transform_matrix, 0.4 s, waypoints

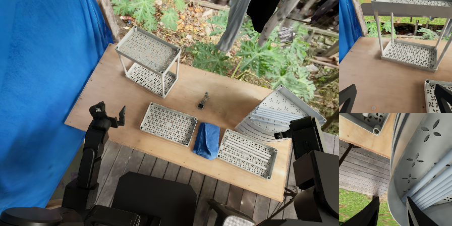R 494 -596 199, 13 -33 -94, 94 35 1, 35. L 445 227 239, 94 0 -35, -1 -100 -2, 99. Camera 191 -90 1026, 33 8 -94, 21 -98 -1
right matrix: -0.323 0.937 0.134 0.494 0.879 0.350 -0.325 -0.596 -0.351 0.012 -0.936 0.199; gripper: 0.035
left matrix: 0.354 -0.010 0.935 0.445 -0.019 -1.000 -0.003 0.227 0.935 -0.016 -0.354 0.239; gripper: 0.099

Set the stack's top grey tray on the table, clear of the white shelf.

right matrix: -0.327 0.934 0.144 0.495 0.879 0.356 -0.317 -0.594 -0.347 0.023 -0.937 0.189
